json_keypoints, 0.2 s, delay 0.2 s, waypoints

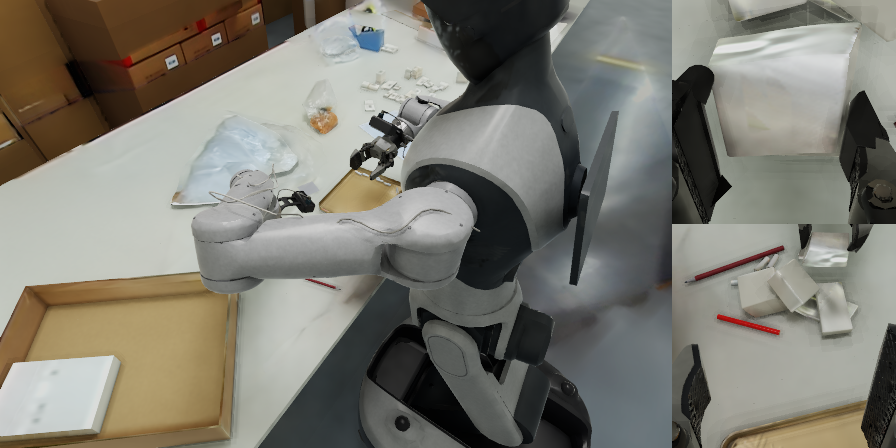R 307 -87 205, 19 94 -29, 98 -20 1, 70. L 402 141 53, -6 -27 -96, -94 34 -4, 50. Camera -95 609 874, 38 -55 -74, -82 -57 0
{"right": {"points": [283.8, -199.0, 240.2, 262.3, -77.7, 204.6, 350.8, -95.4, 205.1]}, "left": {"points": [409.2, 174.4, 167.8, 369.5, 153.4, 51.2, 435.1, 129.4, 54.1]}}

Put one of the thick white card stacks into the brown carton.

{"right": {"points": [282.1, -198.1, 240.5, 262.1, -76.7, 204.6, 349.9, -95.5, 204.7]}, "left": {"points": [411.0, 174.0, 203.2, 392.5, 145.5, 87.3, 418.4, 136.0, 88.8]}}
